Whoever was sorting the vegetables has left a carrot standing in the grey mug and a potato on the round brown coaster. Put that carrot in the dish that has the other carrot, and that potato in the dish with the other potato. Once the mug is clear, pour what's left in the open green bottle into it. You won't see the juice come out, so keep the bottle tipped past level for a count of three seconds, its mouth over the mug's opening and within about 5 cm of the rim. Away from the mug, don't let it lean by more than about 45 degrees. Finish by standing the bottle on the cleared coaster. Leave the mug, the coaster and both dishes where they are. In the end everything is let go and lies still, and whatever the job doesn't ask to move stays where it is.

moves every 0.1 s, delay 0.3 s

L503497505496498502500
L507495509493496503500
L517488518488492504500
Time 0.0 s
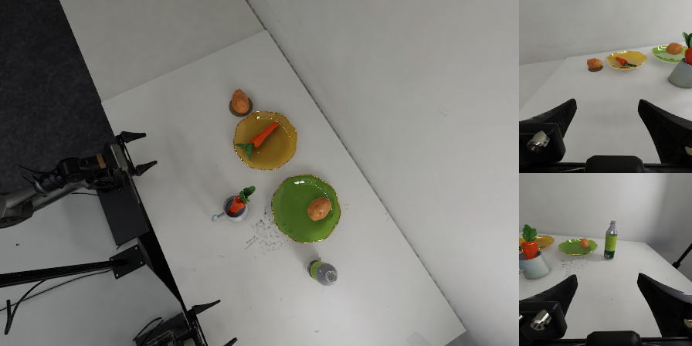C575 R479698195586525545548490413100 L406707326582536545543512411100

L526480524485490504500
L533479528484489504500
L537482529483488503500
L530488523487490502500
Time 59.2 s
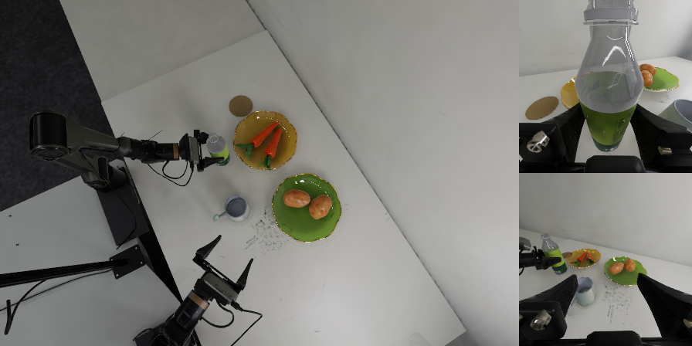C575 R486678244555526580583498444099 L468705325594530516517500401062

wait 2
L500495511501497500490
L500490523501494500490
L502487534501492499490
L503486540501491499490
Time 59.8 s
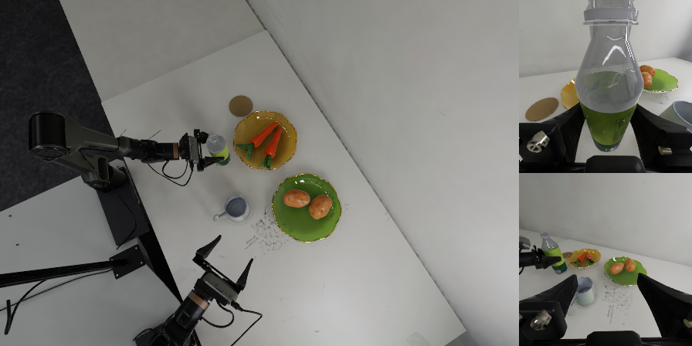C575 R486678244555526580583498444099 L469704325594529516517500401062

L503487541500491500490
L505490542500491500490
L507493542500491500490
L509495542500491500490
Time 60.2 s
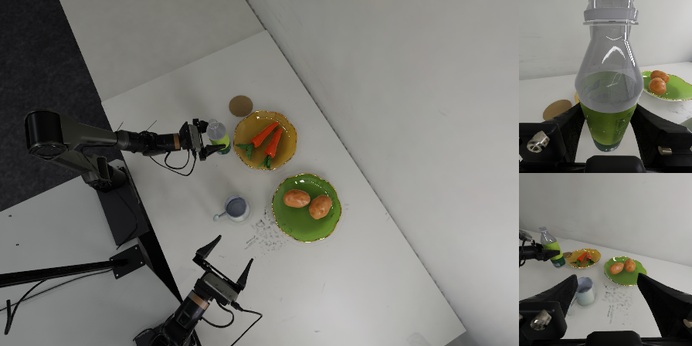C575 R486678244555526580583498444099 L469700336593528525526501403062

L506501529499494501490
L507505529499494502490
L510506533499494502490
L512506540499492502490
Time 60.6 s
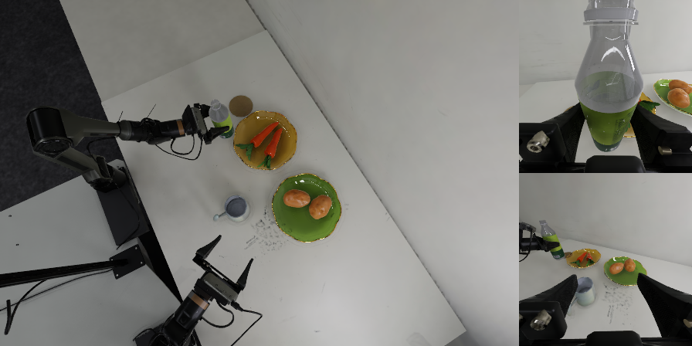C575 R486678244555526580583498444099 L472695350590526534535501406062

L508506529499494501490
L509508529499495501490
L511509534499494501490
L513510541499492501490
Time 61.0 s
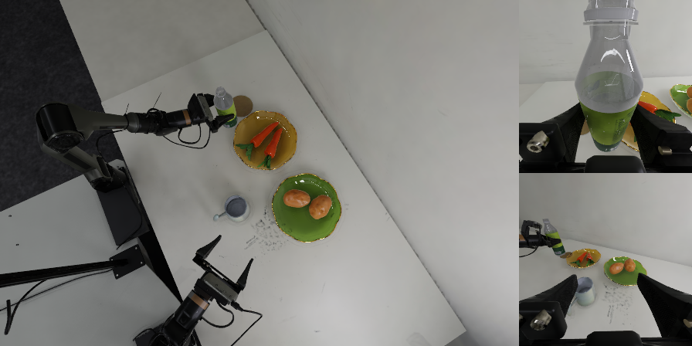C575 R486678244555526580583498444099 L475695360587527541542501409062

L509509529499494501490
L508513528499494501490
L510517532499494501490
L511519536499494501490
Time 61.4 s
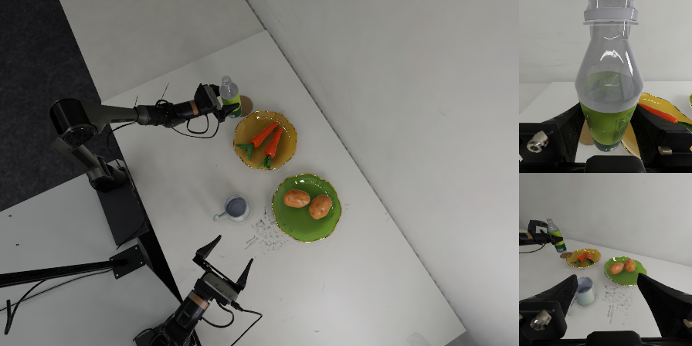C575 R486678244555526580583498444099 L479696371585527546548501412062

L507516527499495501490
L505519520499496501490
L505520515500496501490
L505521514500496500490
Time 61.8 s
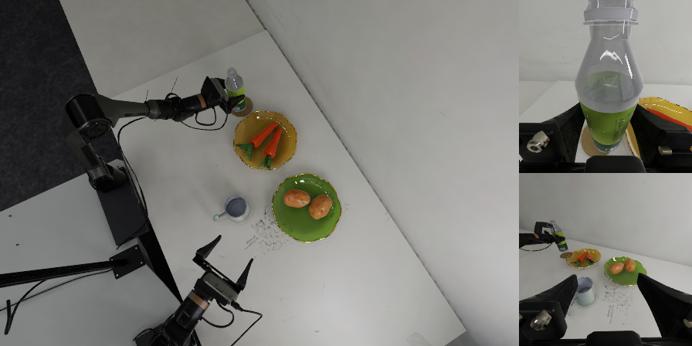C575 R486678244555526580583498444099 L482700381582527551553500415062

L504518513500497500490
L503514511
L502509509
L501508506
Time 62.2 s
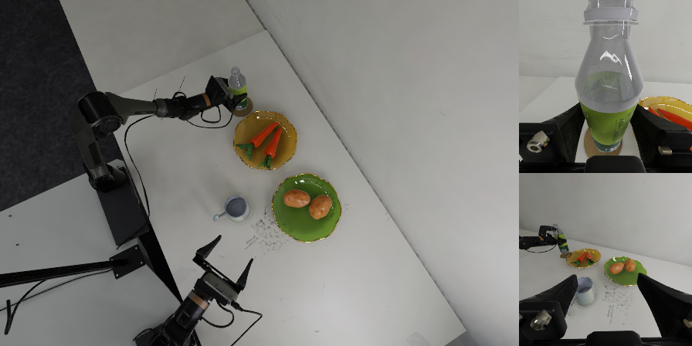C575 R486678244555526580583498444099 L484707386579529553556500417062

L501508503501499499490
L502509502
L502511501
L501511501
